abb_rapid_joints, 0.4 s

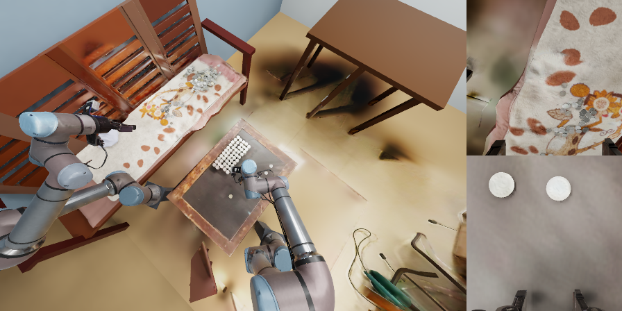R joints 117 -80 115 -124 -91 -43, 377 -135 22, -1 -2 -100, -94 33 0, 45. L joints 72 -127 113 -102 -81 -16, 370 539 352, 48 1 -87, -1 100 1, 88. Camera 250 -94 989, 23 9 -97, 34 -94 0
T_ROB_R: MoveAbsJ [117.3,-79.6,115.1,-124.1,-90.9,-42.9], vmax, fine, tool0;
T_ROB_R: g_MoveTo 45.0;
T_ROB_L: MoveAbsJ [72.1,-127.0,112.6,-102.4,-80.6,-15.7], vmax, fine, tool0;
T_ROB_L: g_MoveTo 87.6;

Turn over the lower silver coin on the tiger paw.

T_ROB_R: MoveAbsJ [112.8,-82.5,123.6,-141.1,-78.9,-46.3], vmax, fine, tool0;
T_ROB_R: g_MoveTo 44.3;
